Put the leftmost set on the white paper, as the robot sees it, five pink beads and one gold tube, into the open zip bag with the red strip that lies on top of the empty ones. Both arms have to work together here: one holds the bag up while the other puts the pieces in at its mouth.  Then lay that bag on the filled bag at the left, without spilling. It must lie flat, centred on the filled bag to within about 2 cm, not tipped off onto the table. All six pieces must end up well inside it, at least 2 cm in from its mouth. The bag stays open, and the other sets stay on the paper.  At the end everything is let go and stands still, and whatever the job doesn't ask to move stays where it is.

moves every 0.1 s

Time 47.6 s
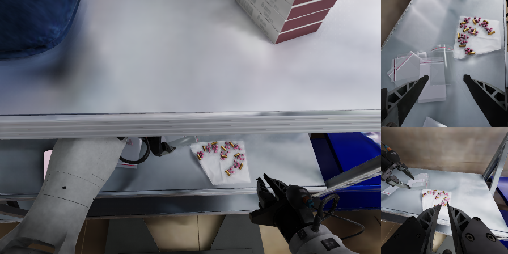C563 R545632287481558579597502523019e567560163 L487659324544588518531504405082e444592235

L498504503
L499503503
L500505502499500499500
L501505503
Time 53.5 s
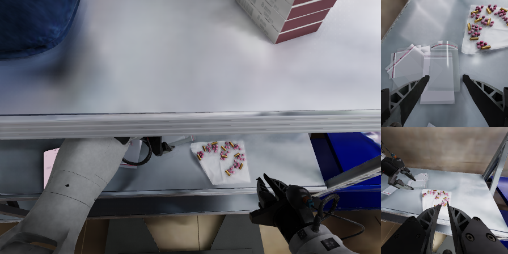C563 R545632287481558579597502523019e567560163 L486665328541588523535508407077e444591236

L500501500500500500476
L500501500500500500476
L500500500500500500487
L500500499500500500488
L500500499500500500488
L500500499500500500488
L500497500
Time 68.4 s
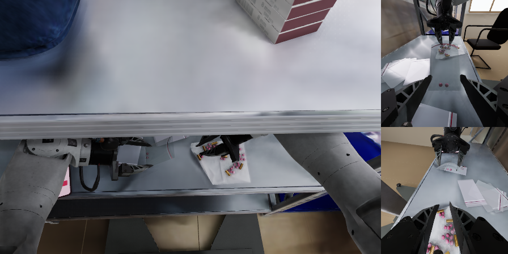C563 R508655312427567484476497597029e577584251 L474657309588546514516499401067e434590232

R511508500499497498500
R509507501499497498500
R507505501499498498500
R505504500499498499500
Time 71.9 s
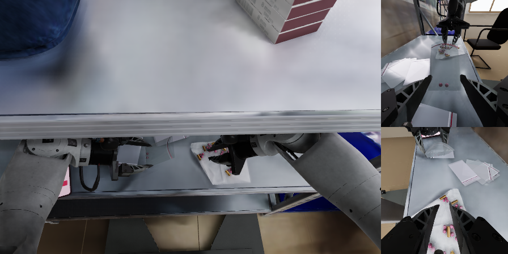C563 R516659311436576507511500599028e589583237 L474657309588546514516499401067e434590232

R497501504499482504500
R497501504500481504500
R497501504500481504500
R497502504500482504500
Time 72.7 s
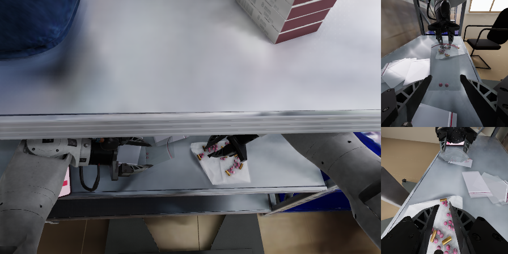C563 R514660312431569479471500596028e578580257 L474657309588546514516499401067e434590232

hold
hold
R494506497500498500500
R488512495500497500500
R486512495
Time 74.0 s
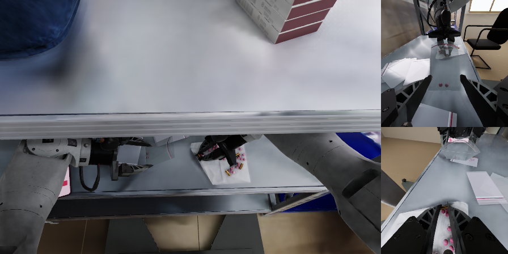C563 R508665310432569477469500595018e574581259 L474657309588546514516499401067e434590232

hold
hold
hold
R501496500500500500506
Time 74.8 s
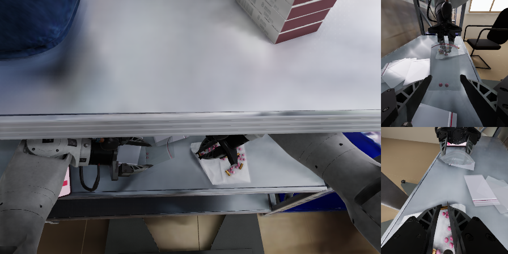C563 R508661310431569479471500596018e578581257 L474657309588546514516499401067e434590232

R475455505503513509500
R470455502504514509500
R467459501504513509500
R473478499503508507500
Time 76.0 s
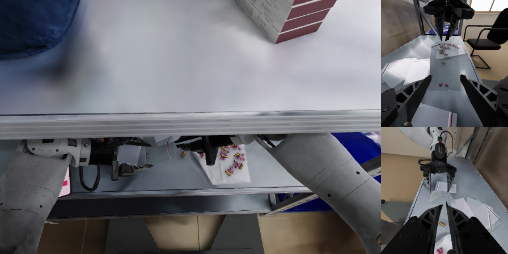C563 R491643312419558501496491600014e583584244 L474657309588546514516499401067e434590232

hold
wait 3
R504502500500502499515
R508505500499504499515
R513512499497509497509
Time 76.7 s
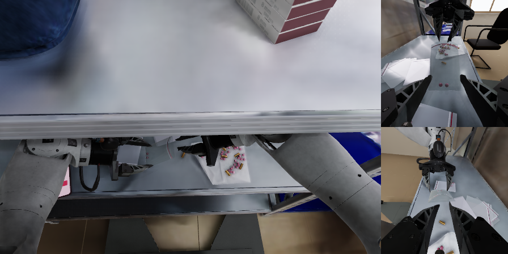C563 R492644312419559503498491600027e583584243 L474657309588546514516499401067e434590232

R516517499496513496500
R513520496496514496500
R510520496496514496500
R505513496497509497500
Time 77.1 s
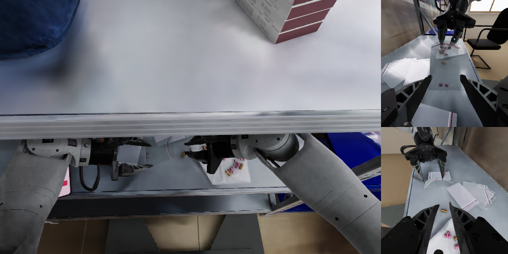C563 R498652312425564517519497598028e585586235 L474657309588546514516499401067e434590232

R503510497498507498500
R503509499498508498500
R503510497497507498500
R502508498498506499500
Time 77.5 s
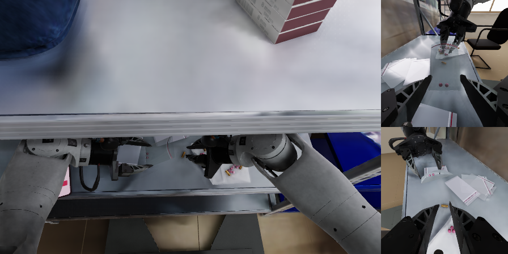C563 R499656312429567522529499596028e584587231 L474657309588546514516499401067e434590232

R503506499499505499500
R501504498
R501503499499503499500
R502504500499504499500
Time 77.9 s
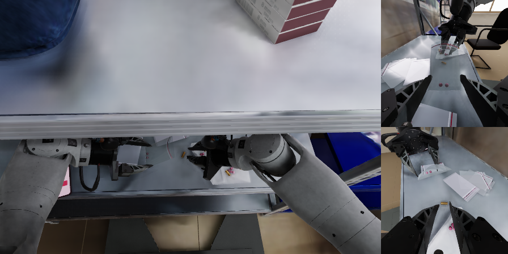C563 R500658311432569525534500594028e583587230 L474657309588546514516499401067e434590232

R502505499499504499500
R501504499499503499500
R500502499
hold
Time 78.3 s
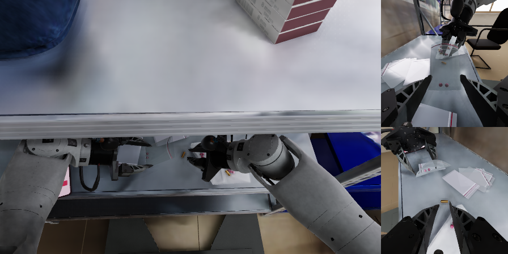C563 R501660311433569527537500593028e582588228 L474657309588546514516499401067e434590232

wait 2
R498501501
R496502502
R495503502
R494503503
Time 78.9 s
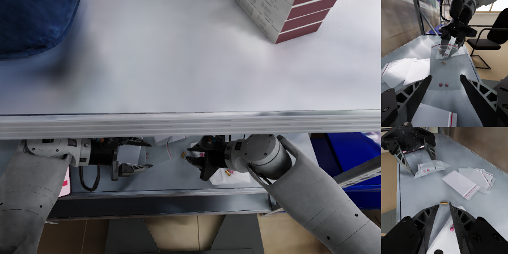C563 R499661312433569527538500593028e581588229 L474657309588546514516499401067e434590232

R494504502500499500500
R495504503
R495504502
R495504502
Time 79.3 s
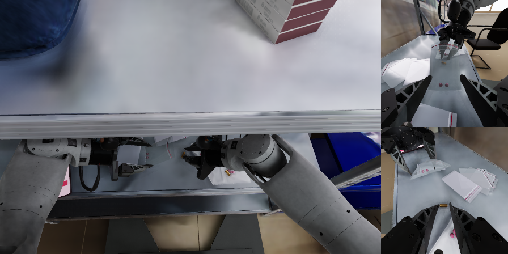C563 R497662313433569527537500593028e579589231 L474657309588545514516499401067e434590232

R496505501
R498505501
R498505500
R498505501
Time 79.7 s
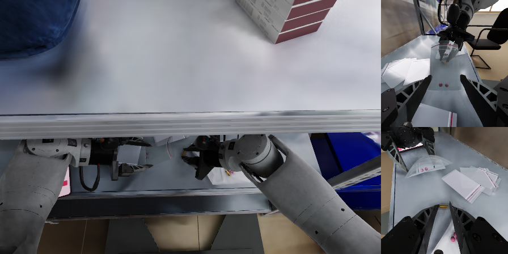C563 R496664313433569527537500593028e578589231 L474657309588545514516499401067e434590232

R498504500
R499502500
R499502500
R499502501
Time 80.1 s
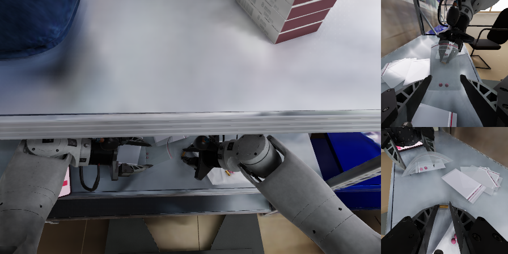C563 R496665313433569527537500593028e577589232 L474657309588545514516499401067e434590232

R499502501
R499502500
R499502500
R498502500
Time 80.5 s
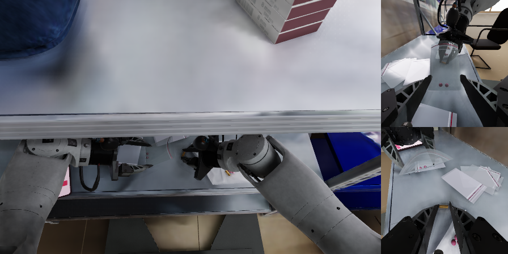C563 R496666313433569527537500593028e577590232 L474657309588545514516499401067e434590232

R498502500
R499502500
R499502500
R499502500
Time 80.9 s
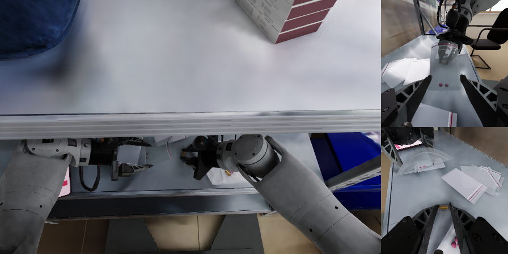C563 R495666314433569527537500593029e576590232 L474657309588546514516499401067e434590232

R499503500
R500504500
R500503499
R500500500
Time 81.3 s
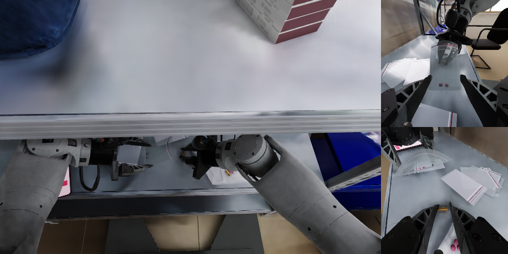C563 R495666314433569527537500593029e576590233 L474657309588546514516499401067e434590232

hold
hold
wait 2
R502500498
R504499496
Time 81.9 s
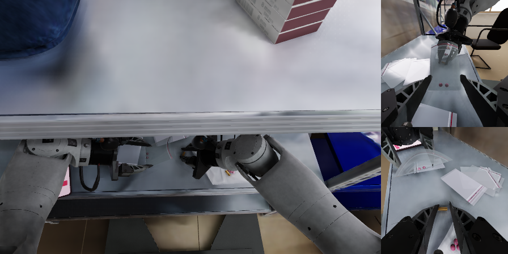C563 R495666314433569527537500593029e576590233 L474657309588546514516499401067e434590232

R504499495500499500500
R502500497
R501500500
R500500500500500500484
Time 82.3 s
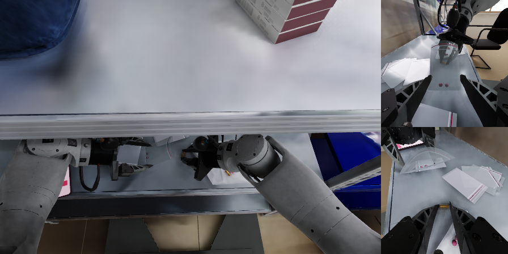C563 R496666313433569526536500593026e577590232 L474657309588545514516499401067e434590232

R500501500500500500484
R500500500500500501491
hold
hold
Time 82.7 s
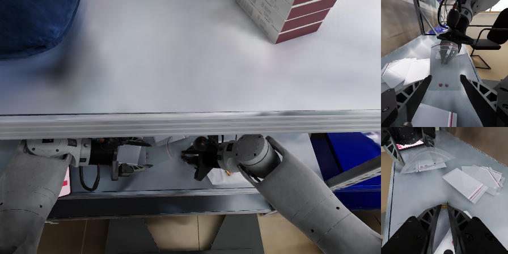C563 R496666313433569526536500593018e577590232 L474657309588545514516499401067e434590232

hold
R501500500500500500506
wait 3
R500498500
R500495500
R499490500501498500500
R499486500501497501500
R500475500503491503500
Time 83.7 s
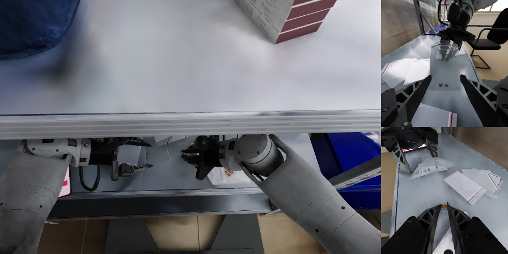C563 R496663312432569525534500594018e578589232 L474657309588545514516499401067e434590232

R501465501504486505500
R502459504505484505500
R501458503506483506500
R495466503506483506500
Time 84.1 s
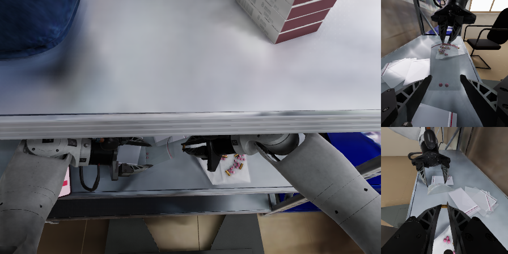C563 R496647312421561510509496600018e584585238 L474657309588545514516499401067e434590232

R490475502505485504500
R490488501503491502500
R491497501501496502500
R492502498
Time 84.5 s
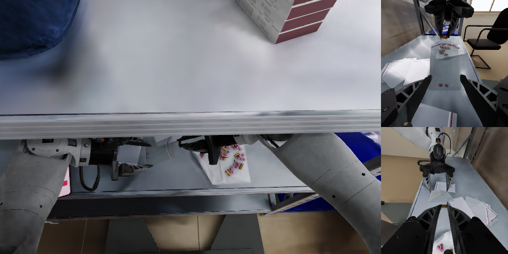C563 R493642312418557503498492600018e584584243 L474657309588545514516499401067e434590232

R491501499500498501500
R492501499
R495501500
R497500500
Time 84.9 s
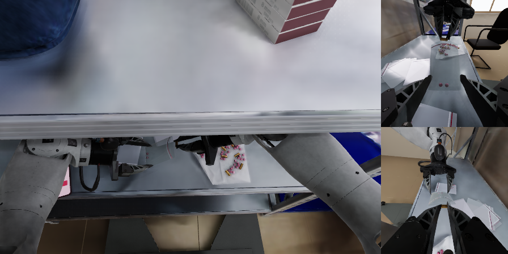C563 R491643312418557501496493600018e582584244 L474657309588545514516499401067e434590232

hold
hold
R496501499
R493503499501499500500
R492505499
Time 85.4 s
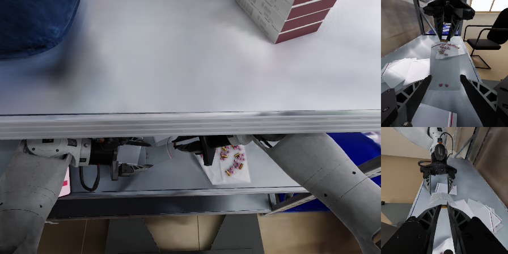C563 R489643311418557501496492600018e581585244 L474657309588545514516499401067e434590232

R492505499
R494503499
R495502500
R497501501500500500514
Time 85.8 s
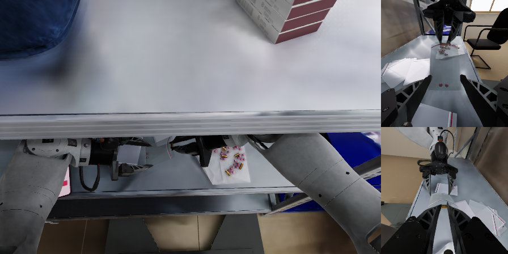C563 R487645311418557501496492600020e580585244 L474657309588545514516499401067e434590232

R498500500500500500506
hold
hold
hold
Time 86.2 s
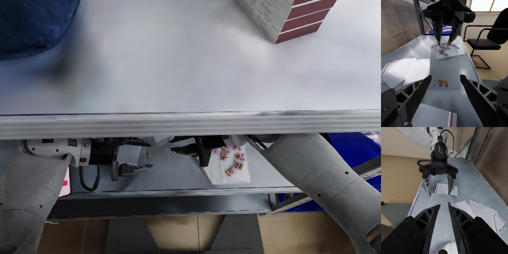C563 R487645311418557501496492600024e580585244 L474657309588545514516499401067e434590232

hold
hold
R505496501500502500500
R511492502499505499500
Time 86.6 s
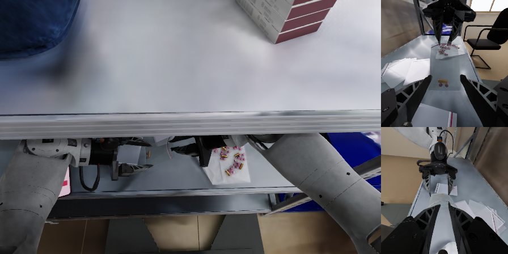C563 R488644311418557502497492600024e581585243 L474657309588545514516499401067e434590232

R514495502499510499500
R514499501499514500500
R513505496497517500500
R513508496497518499500
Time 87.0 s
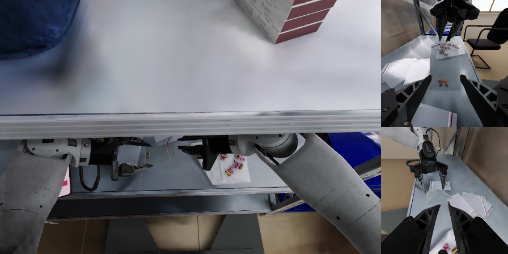C563 R494644312421559519519494598024e585586234 L474657309588545514516499401067e434590232

R511509495497518499500
R511509495497519499500
R511509495497519499500
R509508495497518500500
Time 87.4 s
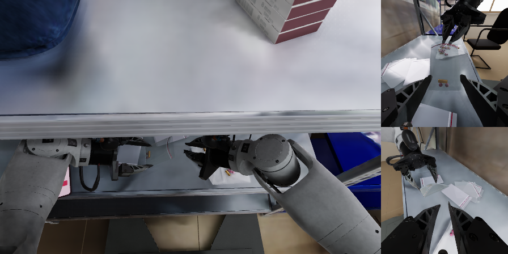C563 R498648312430561537545497589024e584587221 L474657309588545514516499401067e434590232

R510508496498518500500
R510509495498519499500
R510510495497519499500
R510509495497518500500
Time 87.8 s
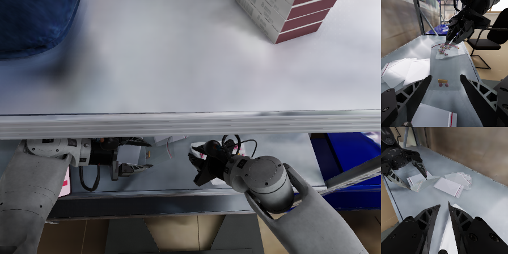C563 R502651311442563551565498576024e580588211 L474657309588545514516499401067e434590232

R511509496497519500500
R511509496497519499500
R510509495497519499500
R510509496498518500500
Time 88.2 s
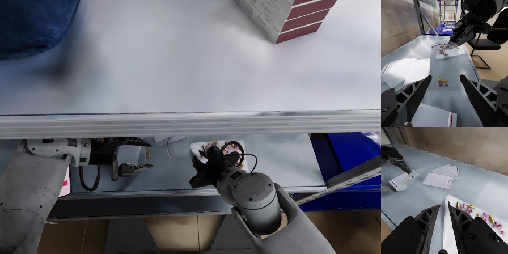C563 R507655310460566564585500553024e569589200 L474657309588545514516499401067e434590232

R506506496498511500500
R506506497498509500500
R508505499499510499500
R506506497498509500500
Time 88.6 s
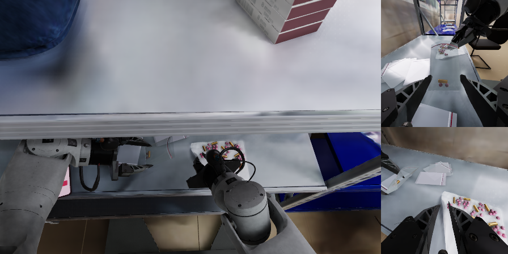C563 R509657309470567568591500540024e562589196 L474657309588545514516499401067e434590232

R506506498498508500500
R506506498499509499500e481499492
R505506497499509499500e480498492
R505506497498507500500
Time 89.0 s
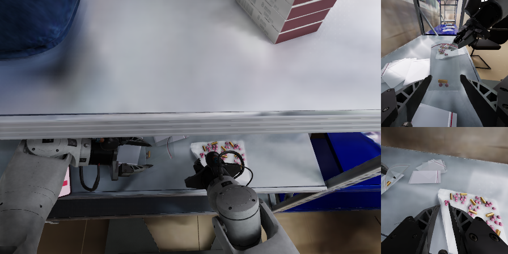C563 R511658309478568570595500530024e556588193 L474657309588545514516499401067e434590232

R504504499499504500500
R502502499
R501502499
R501501499
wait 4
R500505506500502500500
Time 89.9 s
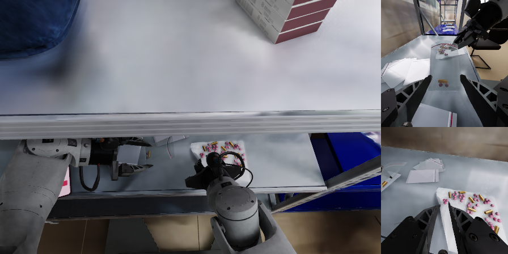C563 R512660308481569570596500526024e554588193 L474657309588545514516499401067e434590232

R500508511500504500500
R499507513500505500500
R499505511500504500500
R499504509
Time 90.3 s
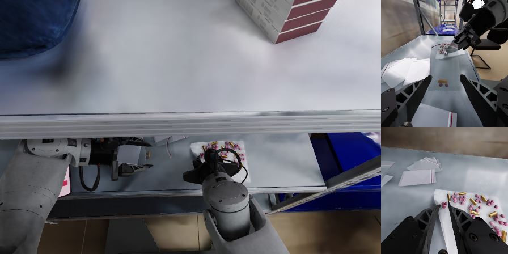C563 R512662312485569570598500521024e550590196 L474657309588545514516499401067e434590232

R500504506
R500505504
R499505503
R499505504
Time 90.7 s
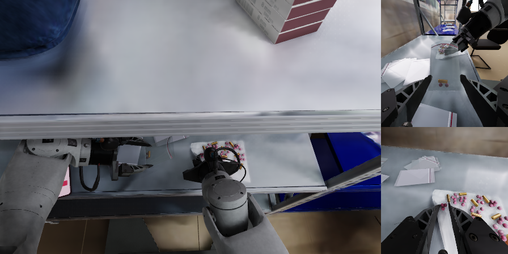C563 R512665314485569571598500521024e549590198 L474657309588545514516499401067e434590232

R499504504
R500503502
R499502502
R499501501500501501485
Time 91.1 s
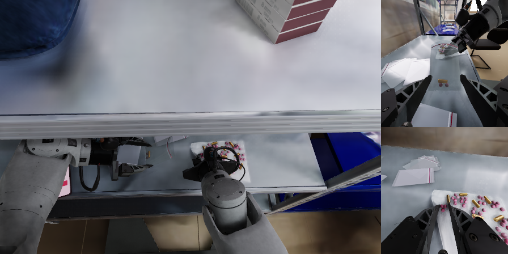C563 R512666315485569571598499521024e549591199 L474657309588545514516499401067e434590232

R499501500499501500485
R500500500500500500492
hold
hold
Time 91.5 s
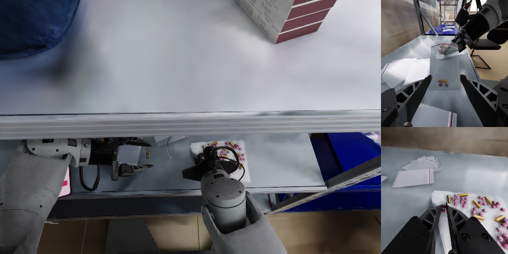C563 R511665315486569571598500520013e549591199 L474657309588545514516499401067e434590232

hold
R500501499499500500506
hold
hold
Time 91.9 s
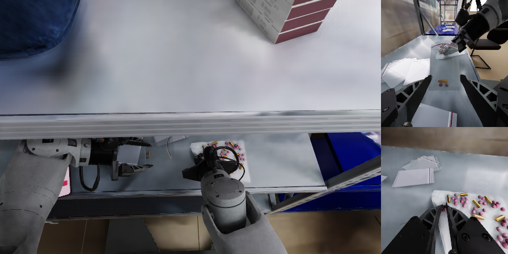C563 R511666315486569571598500520013e549591199 L474657309588545514516499401067e434590232

hold
R500496500
R500493500
R500490501501496500500
R499489501502492500500
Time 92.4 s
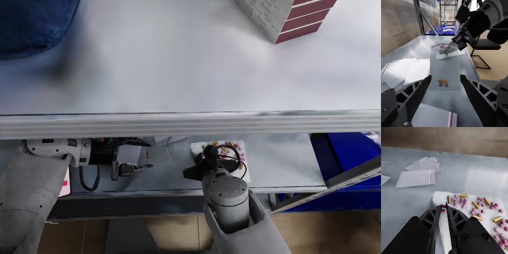C563 R511663315483569570597500524013e551591199 L474657309588545514516499401067e434590232

R498487501503487500500
R494485500503484501500
R493484501504482501500
R491484503504482501500
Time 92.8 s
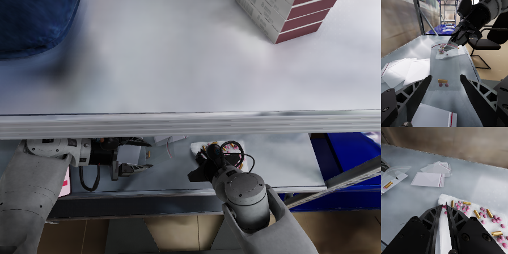C563 R509659314466567566589501546013e563590201 L474657309588545514516499401067e434590232

R491485503504482500500
R490484503504482500500
R491485502504482500500
R491485502504482501500
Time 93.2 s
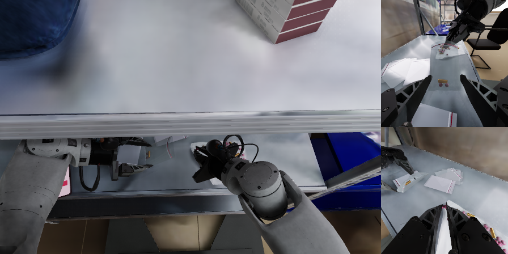C563 R506654314451564559576499565013e573590206 L474657309588545514516499401067e434590232

R490485502504482501500
R491486502504482501500
R491487502504481500500
R492487502504482500500
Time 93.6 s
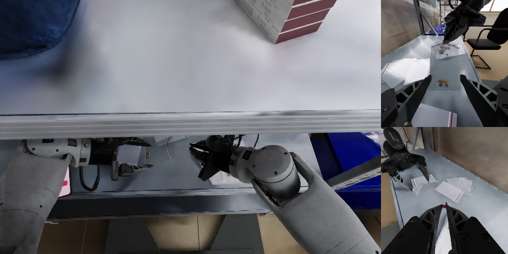C563 R502649313435561546556497583013e581588215 L474657309588545514516499401067e434590232

R491486502504482500500
R491488501504482500500
R492488502504482501500
R492489502503482500500
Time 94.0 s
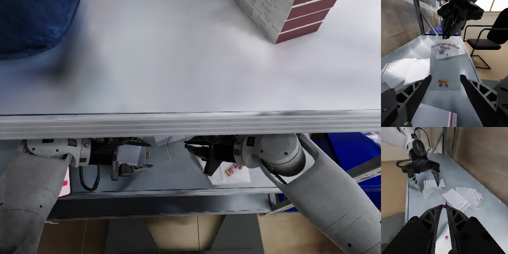C563 R498644312424558530532494594013e586586225 L474657309588545514516499401067e434590232

R487493502504482500500
R483497501504483501500
R488501500502490500500
R490502501501494500500
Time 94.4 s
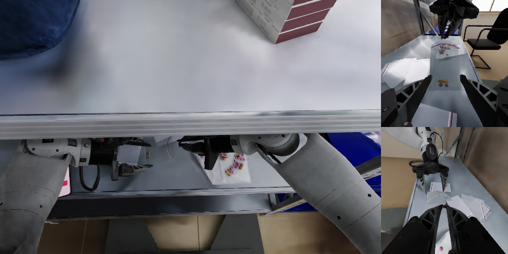C563 R493642312419557515511490599013e584586236 L474657309588545514516499401067e434590232

R490503499501494500500
R490503500501495500500
R492502500501496500500
R492502499501496500500
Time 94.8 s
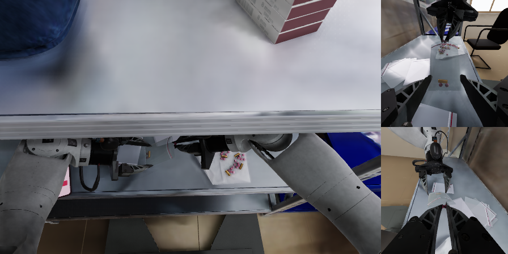C563 R490644312418557510504489599013e582586239 L474657309588545514516499401067e434590232

R493503500501497501500
R493503500
R494503499501498500500
R496501499
